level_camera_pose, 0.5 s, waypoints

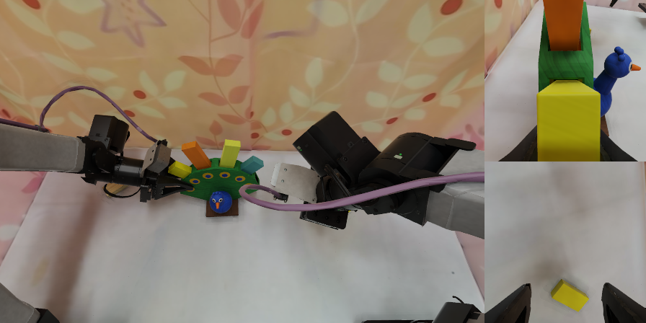R 139 455 190, -7 95 31, 27 -28 92, 49. L -120 489 246, 95 33 -1, 3 -11 -99, 27. Camera 574, 0 86 52, 100 0 0
R535614298493595531527472592049 L470622311595533499503489401027

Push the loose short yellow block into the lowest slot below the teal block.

R554625300538588529454491588050 L470622312594533499503489401000
